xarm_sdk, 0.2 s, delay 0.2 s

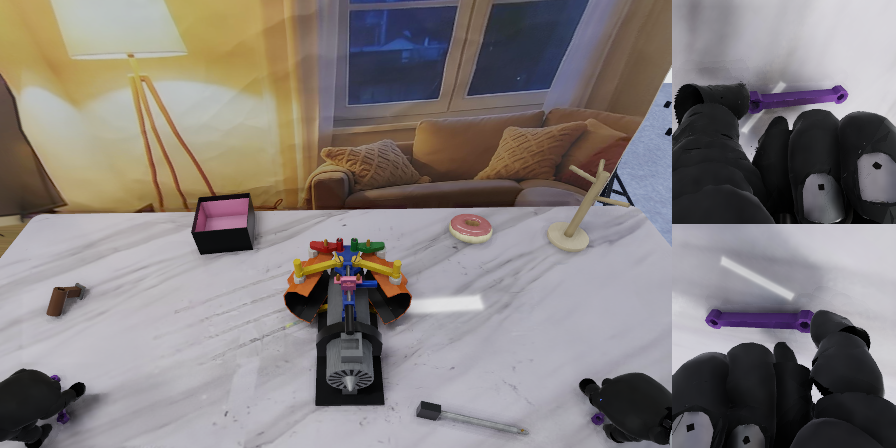R 332 -442 29, 2 -1 -100, -99 11 -2, 27, tips -57 -111 191, -45 -148 200, -50 -116 104, -25 -109 113, -14 -106 108. L 325 464 28, 2 -2 -100, 99 -13 2, 27, tips -20 119 208, -8 144 208, -23 116 122, -2 109 119, 11 106 111. Camera 88 -19 703, 71 2 -70, 1 -100 -2
right.set_servo_cartesian([332.2, -442.3, 28.6, -178.8, -0.3, -96.3])
right.set_gripper_position(245)
right.move_thumb(-56.5, -111.0, 190.7)
right.move_index(-44.7, -147.5, 200.4)
right.move_middle(-49.8, -115.8, 103.7)
right.move_ring(-25.4, -108.6, 112.9)
right.move_little(-14.0, -106.4, 107.5)
left.set_servo_cartesian([325.1, 464.2, 28.1, 178.6, 0.8, 82.3])
left.set_gripper_position(244)
left.move_thumb(-20.5, 119.2, 207.8)
left.move_index(-8.5, 144.0, 207.6)
left.move_middle(-23.3, 116.2, 121.6)
left.move_ring(-2.4, 109.3, 119.1)
left.move_little(11.2, 105.9, 111.2)

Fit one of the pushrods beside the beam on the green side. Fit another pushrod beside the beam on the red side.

right.set_servo_cartesian([331.1, -442.4, 10.7, -178.4, -0.3, -96.8])
right.set_gripper_position(264)
right.move_thumb(-56.4, -111.0, 190.7)
right.move_index(-44.6, -147.3, 200.3)
right.move_ring(-25.4, -108.7, 112.8)
left.set_servo_cartesian([326.6, 464.7, 12.3, 178.6, 1.1, 82.7])
left.set_gripper_position(266)
left.move_thumb(-20.2, 119.3, 207.7)
left.move_index(-8.2, 143.4, 207.2)
